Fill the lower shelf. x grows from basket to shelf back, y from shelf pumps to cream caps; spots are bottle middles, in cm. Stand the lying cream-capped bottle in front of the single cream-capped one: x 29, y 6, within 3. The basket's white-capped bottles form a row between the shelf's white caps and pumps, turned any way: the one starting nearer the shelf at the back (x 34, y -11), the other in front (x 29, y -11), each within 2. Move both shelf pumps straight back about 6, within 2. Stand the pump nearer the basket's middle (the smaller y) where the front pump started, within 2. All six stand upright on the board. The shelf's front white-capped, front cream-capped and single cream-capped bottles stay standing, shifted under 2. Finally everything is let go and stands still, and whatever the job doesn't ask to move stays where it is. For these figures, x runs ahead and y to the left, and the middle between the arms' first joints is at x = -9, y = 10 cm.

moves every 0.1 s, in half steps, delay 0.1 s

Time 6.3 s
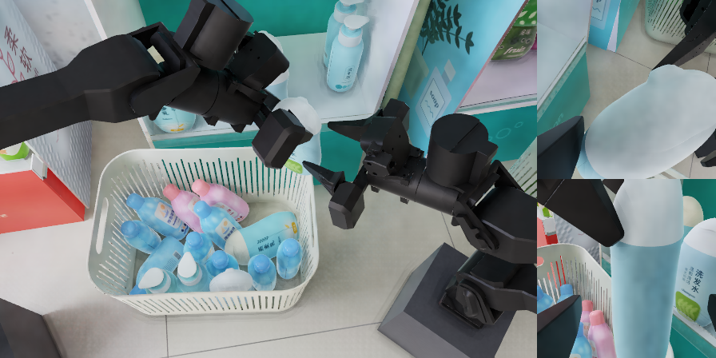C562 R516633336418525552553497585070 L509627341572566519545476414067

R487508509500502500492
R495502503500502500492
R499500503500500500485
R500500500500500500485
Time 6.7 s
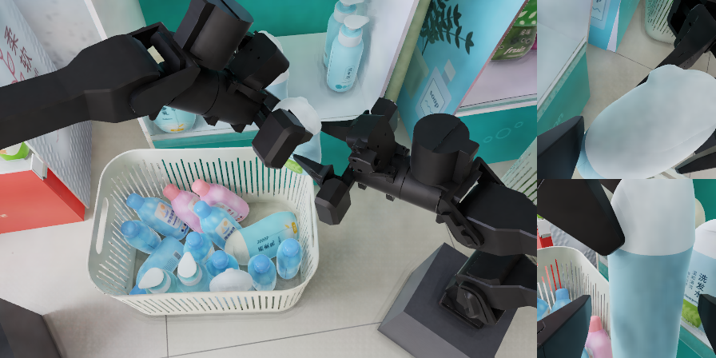C562 R513634338419525553554497584054 L509627341572566519545476414067

R500500500500500500485
R500500500500500500485
R500500500500500500485 L500500500500500500519
R500500500500500500485 L500498500500500500519
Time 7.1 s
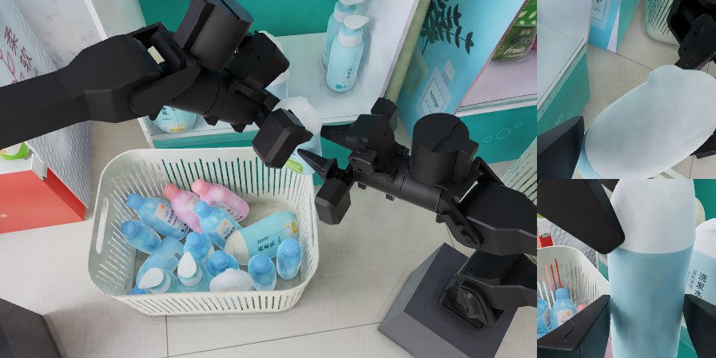C562 R513634338419525552554497584035 L509627341573566520545475414072

R500500500500500500485 L480504494499500503513
R498496501501500502492 L462510486500500507500
R508498523503512501492 L448540481498502516500
R519502545503526501492 L441560479496502519500
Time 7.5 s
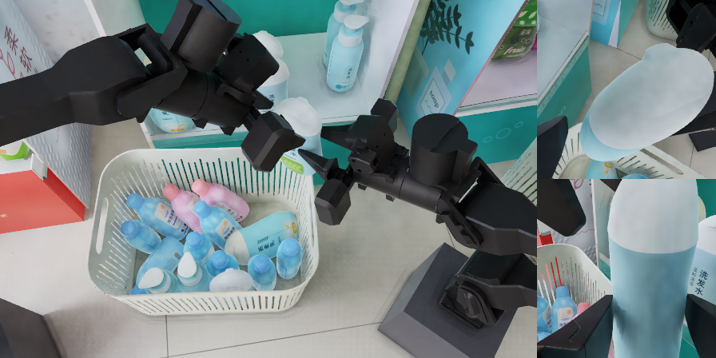C562 R513635338419526553554497584034 L504627339571567519546476414086

R533506577504544502490 L448600474493506526493
R540510595507554503490 L458620472492508529493
R539514608508558505490 L466630470493510530489
R532518613507558507490 L469634467493510530491
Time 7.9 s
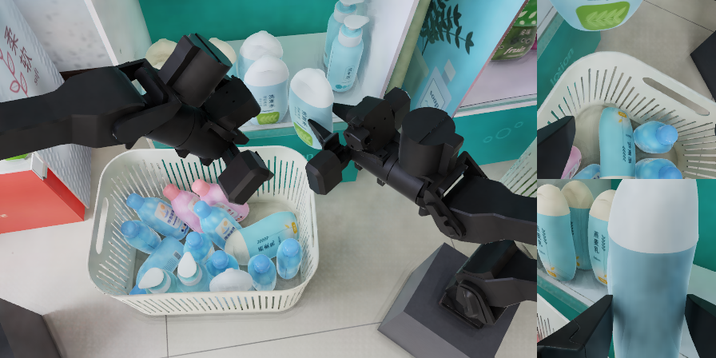C562 R520637357443522579580494559034 L494649333558581512545481413071

R510518593506542506490 L471632469493512530495
R492518572505528504490 L471630469493512530500
R488510536502512503490 L473620472491512527500
R495502510 L474610479494510523500
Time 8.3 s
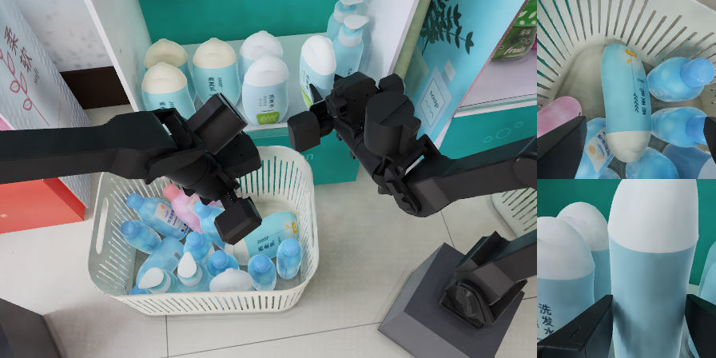C562 R521640371462517591592495540034 L488674327541591504541486410065

L478588488493508519500
L482572495494504516500
L493538500495502508500
L497514499
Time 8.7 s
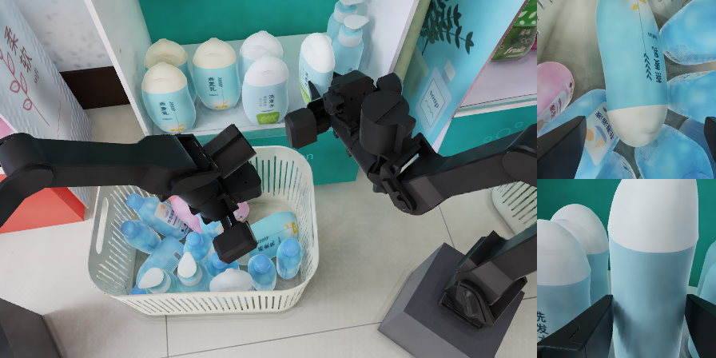C562 R521641371462518591592496540034 L485688325532595499539486409065

hold
L497502499
L497502499
L497502499
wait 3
R494508516501504502490
R488516529501508502490
R482524545500512504490
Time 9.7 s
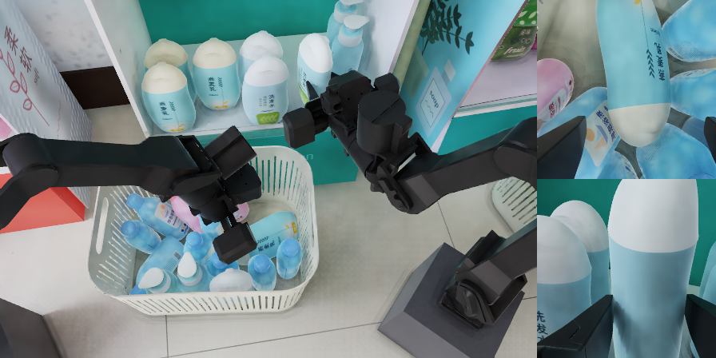C562 R519642374463517591592496538034 L485688325532595499539486409065

R481532555499514506490
R486532556499512506490
R496532553499510506490
R502526539498506504490
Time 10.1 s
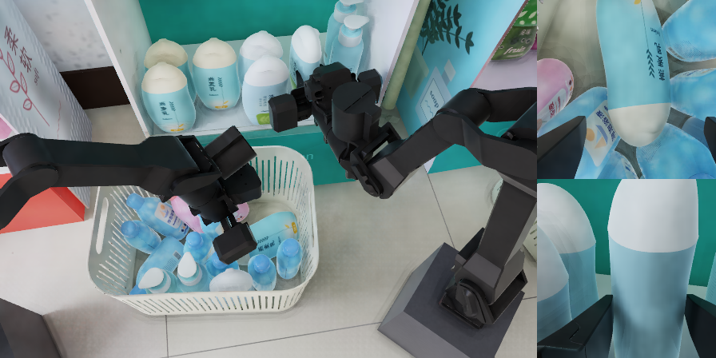C562 R517648383470517594595499531034 L485688325532595499539486409065

R501518528499504503490
R501518513
R500520504
R500512500
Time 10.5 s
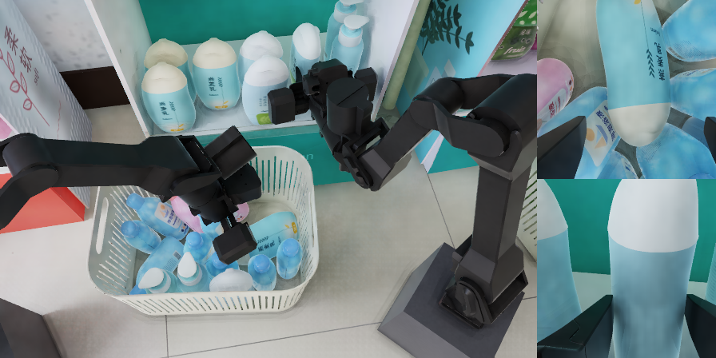C562 R517653388472516595596501528034 L485688325532595499539486409065

hold
R500502500498500501519
R502500499498500501519
R502494484499498498513
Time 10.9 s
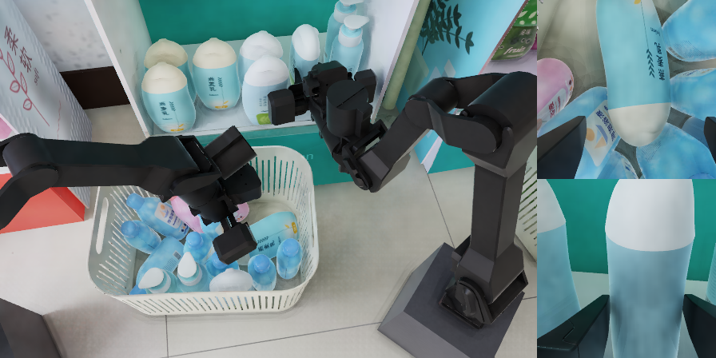C562 R517652388472516595596502528055 L485688325532595499539486409065

R504488469498498497500
R507480452495494496500
R509474444493492497500
R518466439492492495516
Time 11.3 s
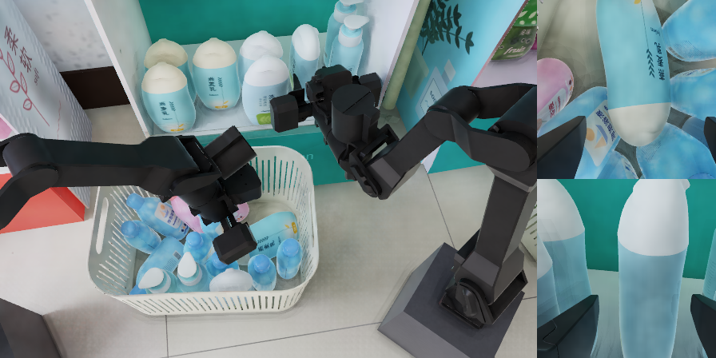C562 R518648380469518593595500531051 L485688325532595499539486409065

R524458437492494495516
R532442434488494496526
R537426431486494497517
R534426435485492495510 L506510491495502518500
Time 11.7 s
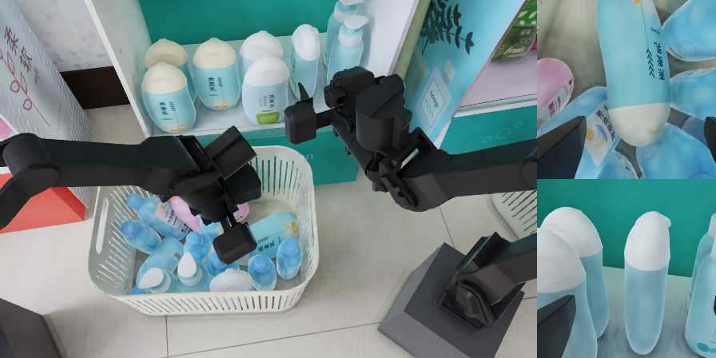C562 R524636367466526590593500536089 L485688325532595499539486409065

R531430442487494494500 L513516487488504534500
R523442454489496498500 L516516487486504540500
R518456462491496497500 L511516495484502539500
R511478481 L508506502492502522500
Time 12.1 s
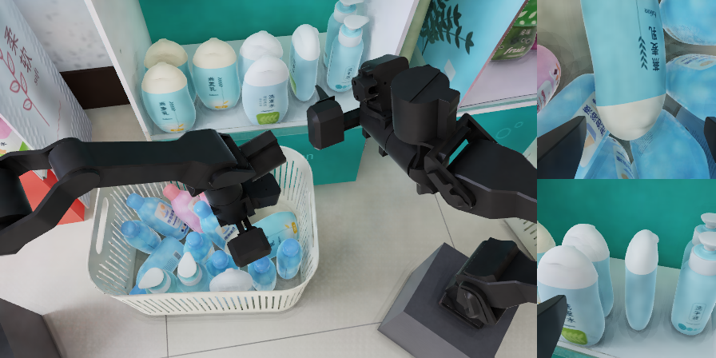C562 R528623358463533587592501539086 L488691323509599489539487409065

R505494492 L501500502498502508500
R499504498
hold
hold
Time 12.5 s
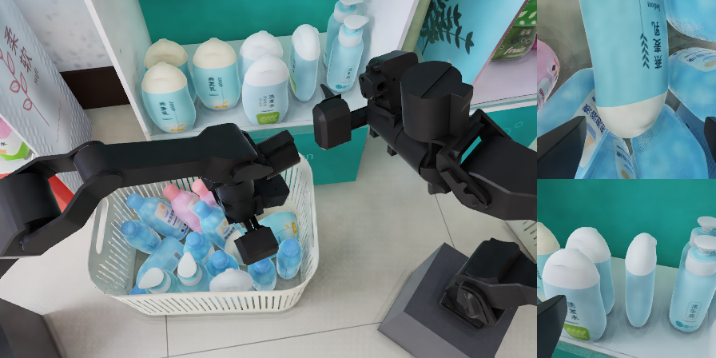C562 R529622357462534586592501540086 L488691323505599488539488409065

hold
L499520503501498497500
L496538505501496497500
L497550507498496497500
L503552505496498498500
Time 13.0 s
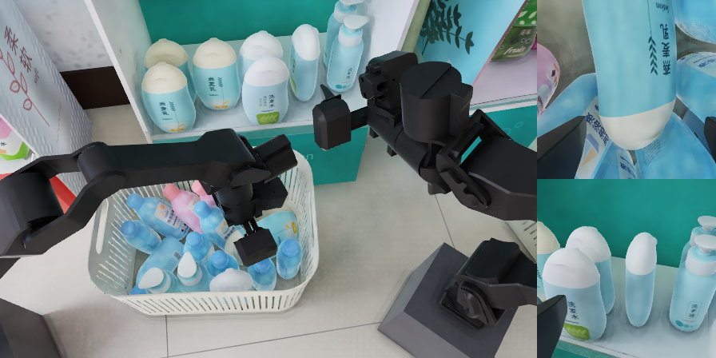C562 R529623357463534586592501540086 L487697324506599489541487410065

L509546503493500497500
L511540502493500500500
L514528500494500499500
L512524500494500499500
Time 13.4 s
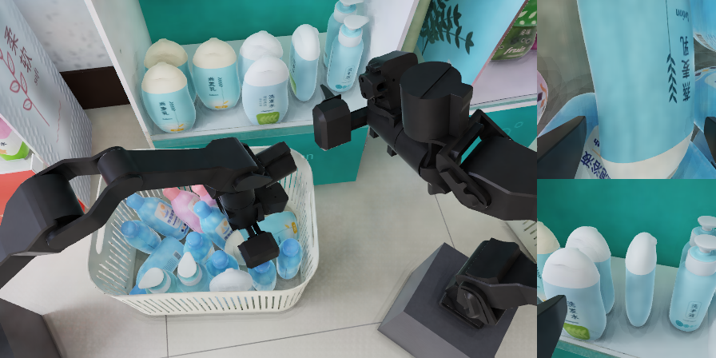C562 R529623357463534586592501540086 L489705325508599485541483410065

L504514500
L501504502
L500502500500500500492
L500504500500500500492
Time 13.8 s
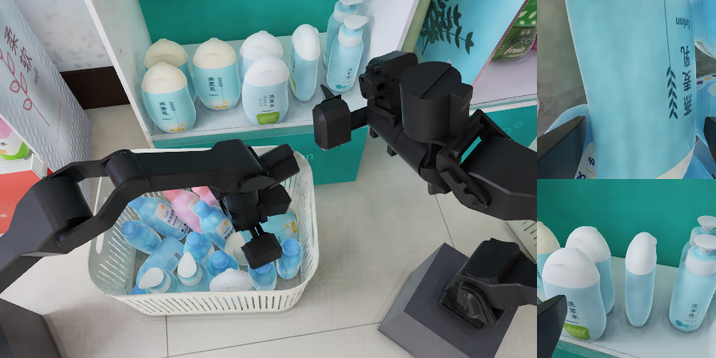C562 R529623357463534586592500540086 L490707324508598483541481411061

L498504501500500500485
L498504501498500501485
L499504498498500501485
L502502499499500498485
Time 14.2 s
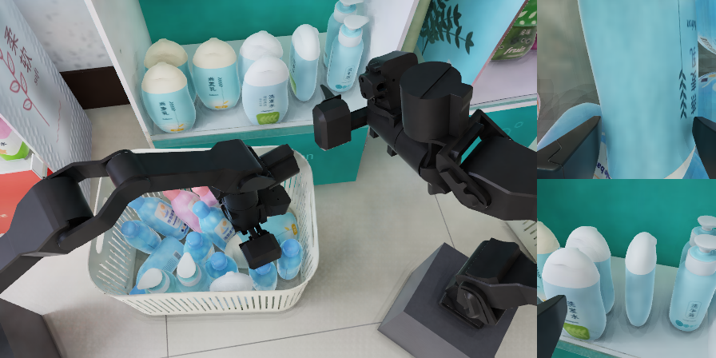C562 R529623357463534586592500540086 L490707324507598483540482410047

L500494500500500500485
L501482502500500500485
L502476503504498500485
L502470506509498499485
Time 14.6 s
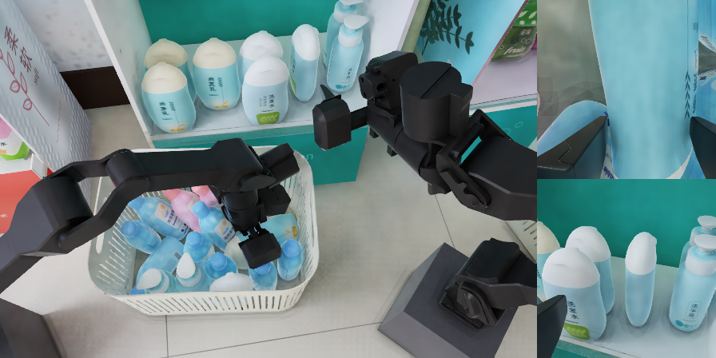C562 R529623357463534586592500540086 L490705324507598483541481410037

L500462507514496500485
L499456510517494501492
L500448507517492496492
L499444506514492496492
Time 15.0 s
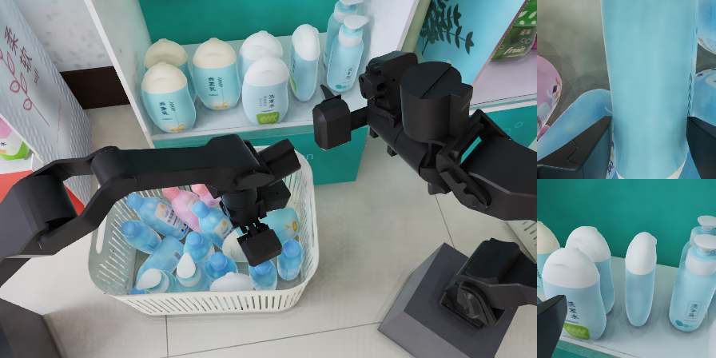C562 R529623357463534586592500540086 L489698326507600493544491410036

L497434502510486493490
L496424500508482490490
L492416491500476486490
L494410487494472483490
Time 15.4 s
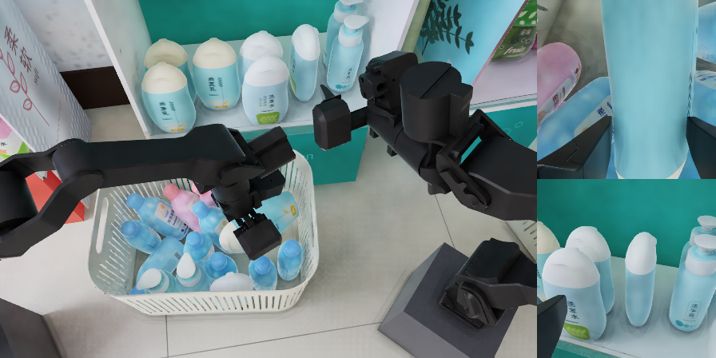C562 R529623357463534586592500540086 L488684326513599500553493416036

L494410483488460474490
L495412482488450470490
L495428484489442469490
L499440491491436468490
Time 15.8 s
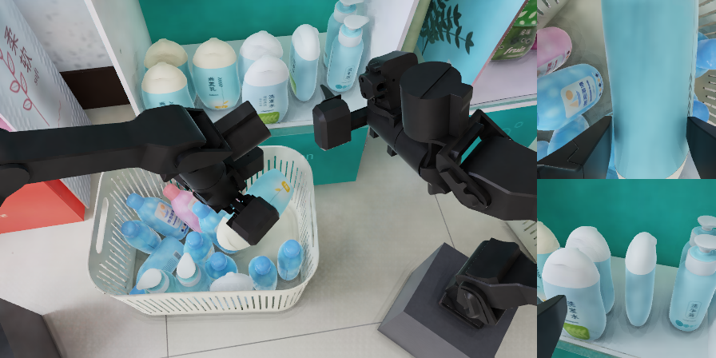C562 R529623357463534586592500540086 L487667322531595500575475438036

L497454499489434469490
L498456504489434469490
L495454510486438471490
L493452514482442471490
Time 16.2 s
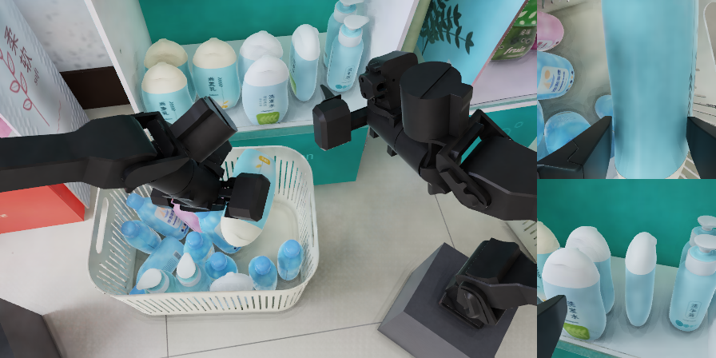C562 R529623357463534586592500540086 L487659322548587511587455479036

L490450518479444471490
L490450518475444469490
R486498490496494498500 L492448522473442465490
R473496480493488497500 L495450525472444461490
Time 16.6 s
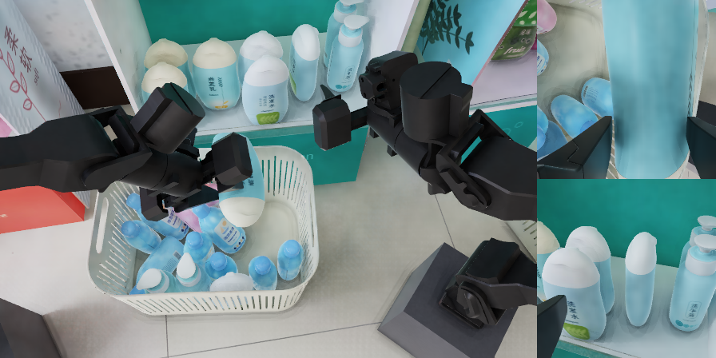C562 R528622356462535586591500540086 L485649326559579519576438521036

R448494464486478493500 L497456525472446456490
R433492455482472490500 L501462523471450455490
R414488441479468485500 L504466524470454453490
R403490431475464483500 L504468524467456450490
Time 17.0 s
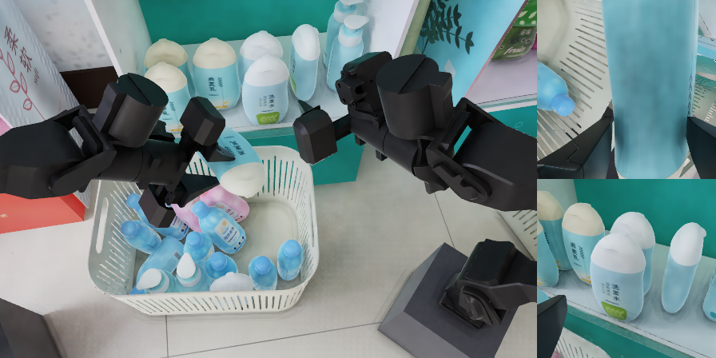C562 R515621348450547573583500556086 L485643332572564528541429557036

R406488435476466482500 L503470519465460449490
R414490444479472482500 L504472517460464449490
R427494454484478486500 L503472515458468449490
R442496466488484489500 L501474513456470450490
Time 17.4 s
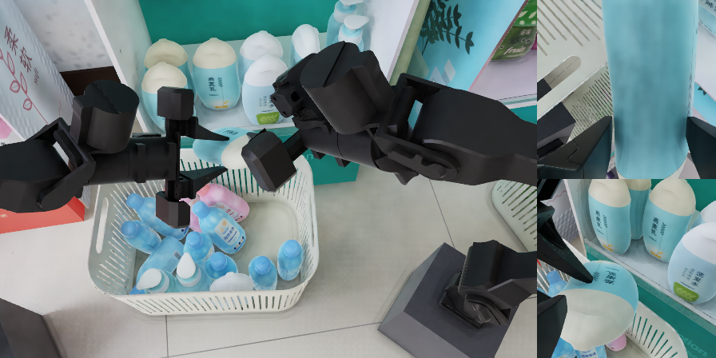C562 R500619337444561556571500570086 L485638335581548534504438578036

R469498485494492494500 L500478514456476454490
R490498495 L500482514459480455490
L500486512469486463490
L502488511476488470490
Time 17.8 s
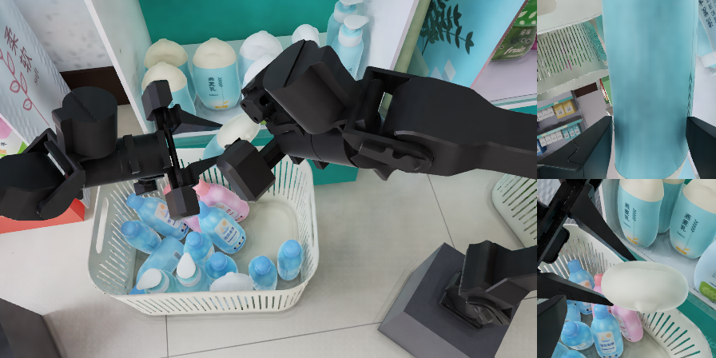C562 R494619334444566550567501574086 L485635339588530538471470591036

L502492506487494484490
L499496503497498495490
L501494502
L501496502
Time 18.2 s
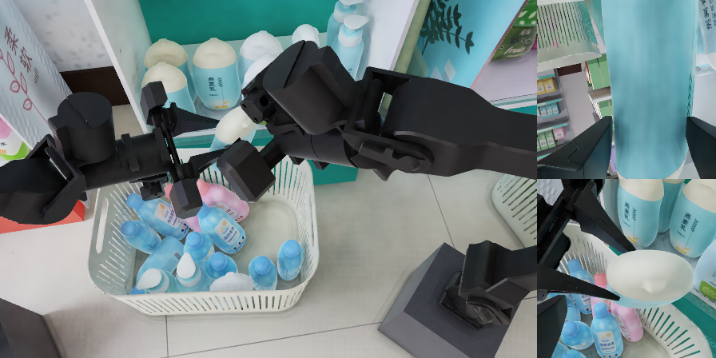C562 R494619334444566550567501574086 L485634340588527538467477592036

L502494499
L500494500
L502494499
hold
hold
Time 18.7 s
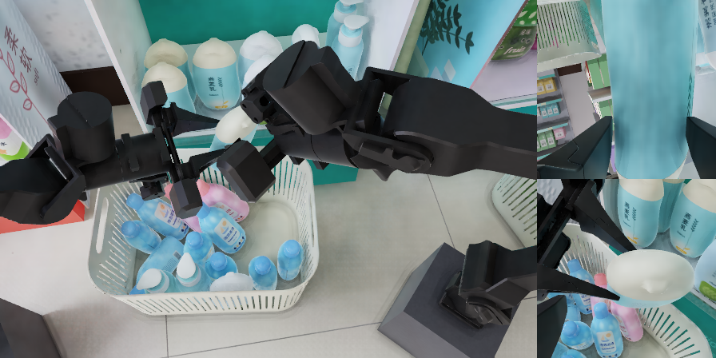C562 R494619334444566550567501574086 L485634340589526538467476592036

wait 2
R496512512500502504500
R490522525502504511500
R481534536501504516500
R473542539502502518500
R476536530503500515500
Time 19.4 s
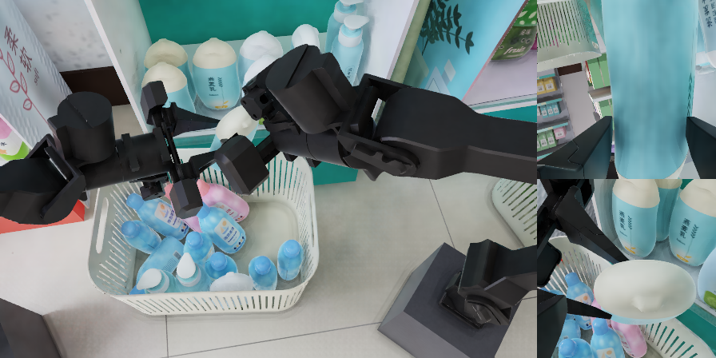C562 R491625340439559552569507572086 L485634340589526538467476592036

R480524517502500511500
R489512509500500504492
R495506503498500501492
R498502501500500500485
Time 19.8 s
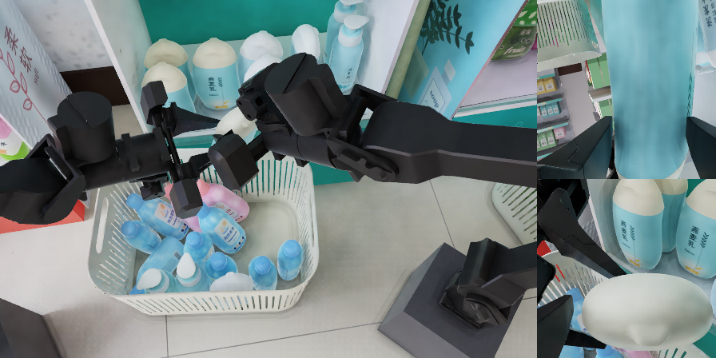C562 R488628342436556553569509572076 L485634340589526539467476591036

R498502501500500500485
R500502500500500500485 L498500501500500500521
R500502500499500498485 L499500498500500500521
R500500500500500500485 L482504495506500506514
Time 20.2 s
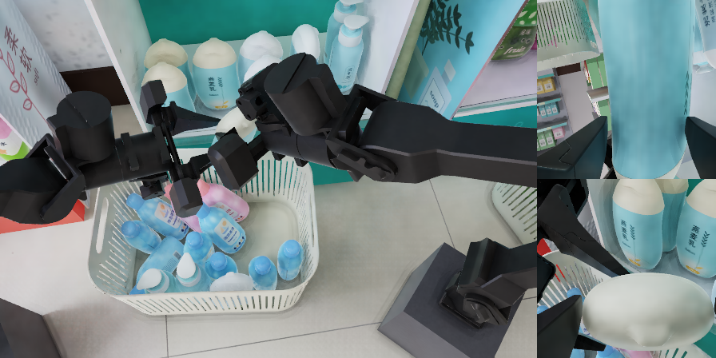C562 R488629342437557553568510572069 L485633340589525539467476591050

R498496501501500502492 L463510491510500515500
R492496505493506497492 L447522473521504532500
R485496510486514493492 L441532457528510544500
R477494520480526487490 L449546440537522557500
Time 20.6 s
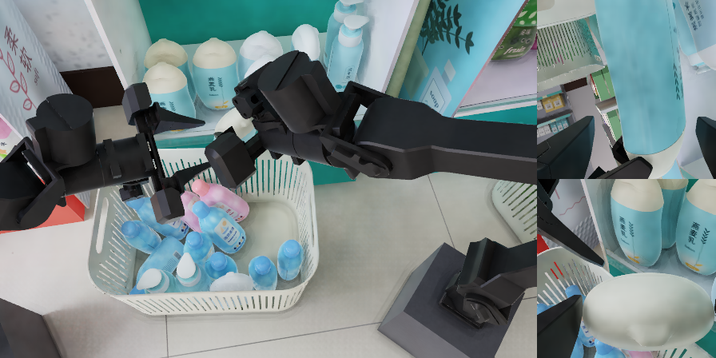C562 R487629343440561553572511569069 L476636334585536540476459588056

R470494524475532483490 L459552433542532566500
R467492531478534484490 L466556432543542567494
R469494537483534485490 L468556435541546567494
R474500545493526490490 L470554439538552563500
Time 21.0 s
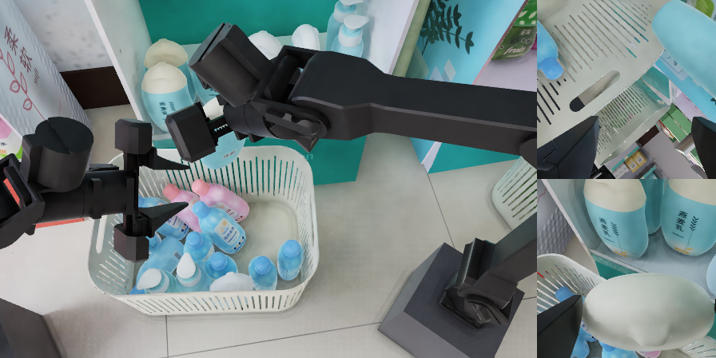C562 R480628349461574554586510549069 L469646321573561532523434572048

R481504552500516493490 L473552439537556562500
R490504533502506496490 L471550445535560558500
R498500511 L472550442533564555500
L473548451527560549500
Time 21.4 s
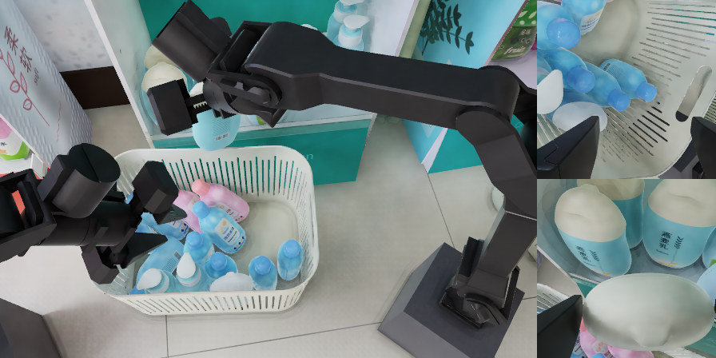C562 R478629355467575557590506543069 L464655309555580523572440534050

L476544456524556544500
L481534467517546534500
L484528472513538527500
L490516488507518515500
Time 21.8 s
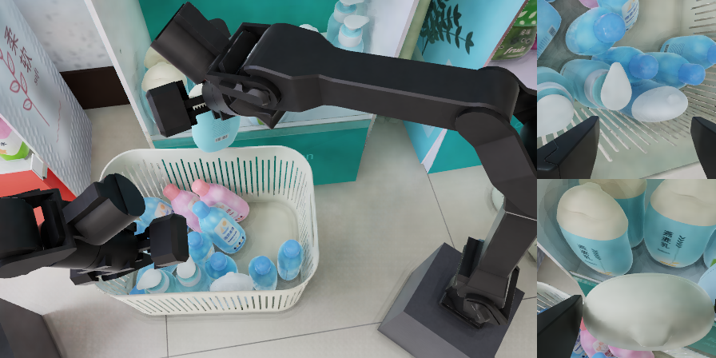C562 R478629355467576557590506543069 L461662301542589517591458499050

L495508496503506505500
L497504499
L496504498
L496504498
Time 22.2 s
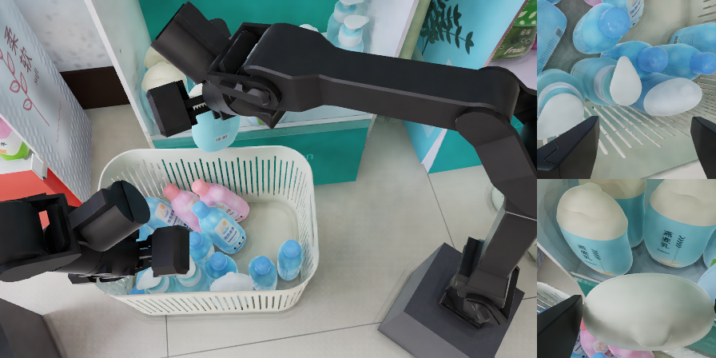C562 R478629355467576557590506543069 L460663301540590518592460496050

L496502500
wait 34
R496502519502502499490 L507514503495500510500
R494502539506502498490 L515528505488500522500
R491504556509502499490 L522546508483500537500
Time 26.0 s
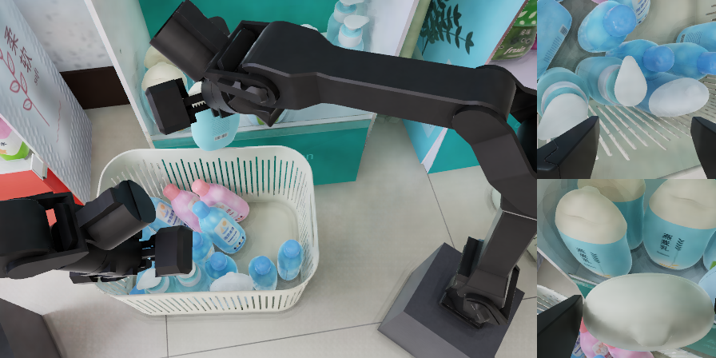C562 R477629359468575558591506542068 L461666301533593515594467497050

R490508561511502498490 L524558511480500546500
R493514552508504497490 L519562507481500541500
R496518538505502497490 L512562504484500534500
R498524523 L506548501489500524500
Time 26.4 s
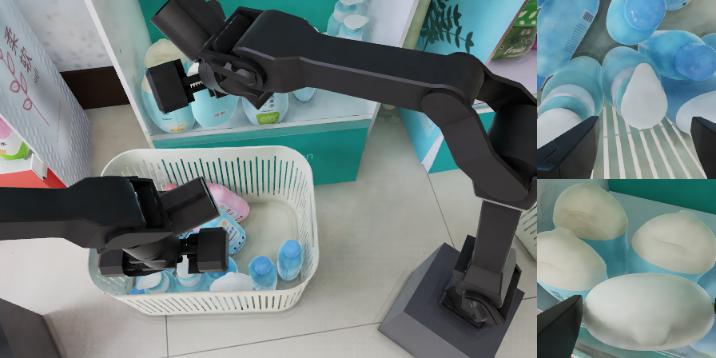C562 R476631368470572562591502541068 L464676303509600503600491500050

R499530517501502497490 L504530502493500514500
R500536512 L501516502497500507492
R501538509498500497490 L502506499499500503492
R500530504 L502500499500500500485
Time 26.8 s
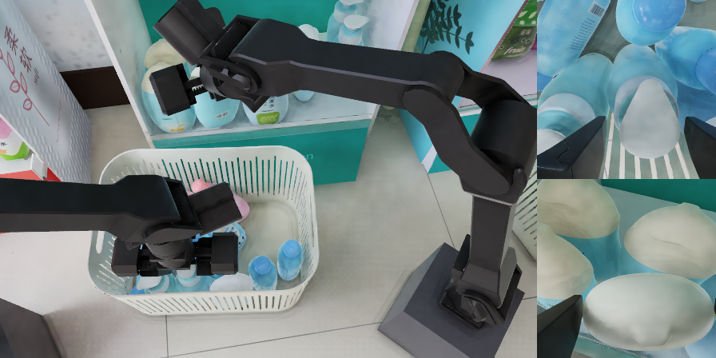C562 R476638371472573563591500540068 L465682303499600499600501500041

R499526503 L500500500500500500485
R498514501 L500500500500500500485
R498504501 L500500500500500500485
R499500498500500500514 L500486500500500500485
